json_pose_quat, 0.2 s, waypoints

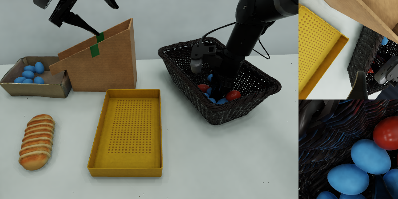R 490 -153 29, 3 15 -99, 97 -24 0, 26. L 493 119 239, 24 -57 -78, 58 -56 59, 63. Camera 29 13 416, 75 2 -66, 1 -100 -2
{"right": {"position": [0.490, -0.153, 0.029], "rotation": [0.050, -0.786, -0.613, -0.061], "gripper": 0.026}, "left": {"position": [0.493, 0.119, 0.239], "rotation": [0.328, 0.884, 0.332, 0.014], "gripper": 0.063}}

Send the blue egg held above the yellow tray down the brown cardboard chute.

{"right": {"position": [0.487, -0.155, 0.068], "rotation": [0.072, -0.799, -0.593, -0.069], "gripper": 0.017}, "left": {"position": [0.481, 0.116, 0.238], "rotation": [0.356, 0.862, 0.360, -0.018], "gripper": 0.064}}
